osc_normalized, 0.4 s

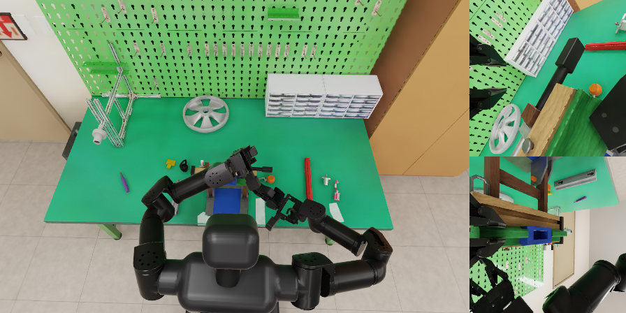R 436 -84 269, 52 86 0, 0 1 100, 18. L 575 -67 346, 72 -24 -65, -15 86 -48, 34. Camera -151 -29 1428, 54 2 -84, 4 -100 0

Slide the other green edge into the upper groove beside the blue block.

[0.000, 0.053, 0.000, 0.000, 0.000, 0.000, 0.74, 0.000, 0.000, 0.000, 0.000, 0.000, 0.000, 0.37]
